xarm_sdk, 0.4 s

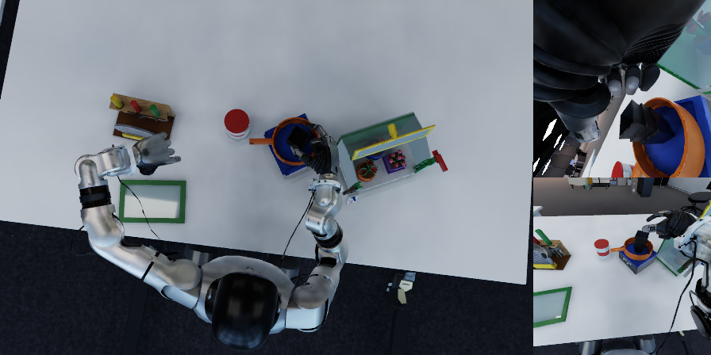R 376 -57 171, 34 87 -35, -93 37 2, 51, tips -16 -65 136, -16 -130 133, 0 -81 80, 14 -82 76, 29 -85 72. L 262 254 143, -5 6 -100, 57 -82 -8, 54, tips -11 59 137, -13 126 133, -1 80 80, 14 84 74, 31 84 74. Camera 85 -33 1461, 14 3 -99, 20 -98 0
right.set_servo_cartesian([375.6, -56.7, 171.0, 177.3, 69.7, -114.3])
right.set_gripper_position(468)
right.move_thumb(-15.6, -64.8, 136.3)
right.move_index(-15.8, -129.6, 132.6)
right.move_middle(-0.1, -80.9, 80.2)
right.move_ring(14.2, -82.1, 75.8)
right.move_little(29.0, -84.7, 72.4)
left.set_servo_cartesian([261.7, 253.7, 143.4, -175.4, 0.4, 35.0])
left.set_gripper_position(519)
left.move_thumb(-11.1, 59.2, 136.9)
left.move_index(-13.0, 126.2, 133.3)
left.move_middle(-0.5, 80.4, 79.5)
left.move_ring(14.3, 83.6, 74.0)
left.move_little(30.7, 84.2, 74.4)

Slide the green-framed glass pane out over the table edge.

right.set_servo_cartesian([375.7, -57.0, 171.9, 177.4, 69.7, -114.2])
right.set_gripper_position(511)
right.move_thumb(-15.5, -65.0, 136.2)
right.move_index(-15.7, -129.4, 132.6)
left.set_servo_cartesian([244.9, 274.2, 116.7, -178.5, -9.2, 33.4])
left.set_gripper_position(504)
left.move_thumb(-10.9, 60.0, 136.8)
left.move_index(-12.8, 125.5, 133.3)
left.move_ring(14.3, 83.6, 74.1)
